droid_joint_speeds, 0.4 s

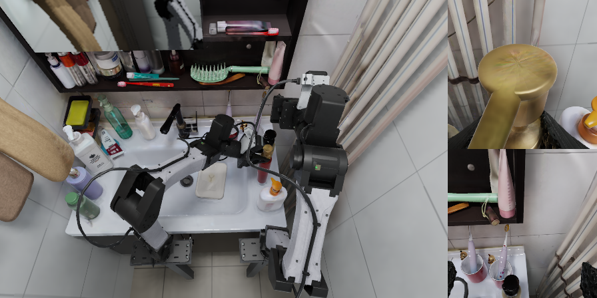R joints -10 64 108 -65 -4 -2, 265 -222 483, 93 -8 -37, -9 -100 0, 94. L joints -37 93 62 1 53 26, 257 -176 225, -7 -95 -30, -100 9 -3, 32. Camera -160 -32 946, 53 -1 -85, -2 -100 -1

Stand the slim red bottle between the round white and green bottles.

[0.00, 0.00, 0.00, 0.00, 0.00, 0.00, 0.00, 0.28, -0.43, -0.35, 0.00, -0.12, -0.10, 0.76]
